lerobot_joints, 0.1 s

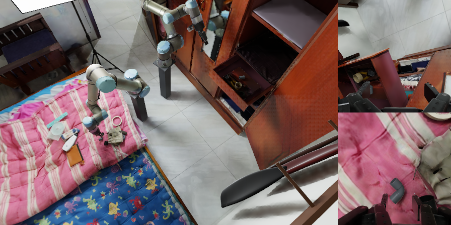R joints -10 -52 121 -160 -90 -33, 44 -722 70, 0 -1 -100, 92 39 0, 42. L joints 78 -129 114 -110 -86 -66, 366 286 639, 58 -4 -82, -67 55 -50, 88. Camera 976 -817 1888, -30 33 -89, 75 66 -1
{"right_j1.pos": -10.0, "right_j2.pos": -52.3, "right_j3.pos": 121.2, "right_j4.pos": -159.8, "right_j5.pos": -90.3, "right_j6.pos": -32.6, "right_grip.pos": 48, "left_j1.pos": 78.2, "left_j2.pos": -129.5, "left_j3.pos": 113.8, "left_j4.pos": -110.2, "left_j5.pos": -85.9, "left_j6.pos": -65.6, "left_grip.pos": 100}

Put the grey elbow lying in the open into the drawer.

{"right_j1.pos": -10.1, "right_j2.pos": -49.8, "right_j3.pos": 120.9, "right_j4.pos": -161.9, "right_j5.pos": -90.2, "right_j6.pos": -32.6, "right_grip.pos": 48, "left_j1.pos": 78.2, "left_j2.pos": -129.5, "left_j3.pos": 113.8, "left_j4.pos": -110.2, "left_j5.pos": -85.9, "left_j6.pos": -65.6, "left_grip.pos": 100}
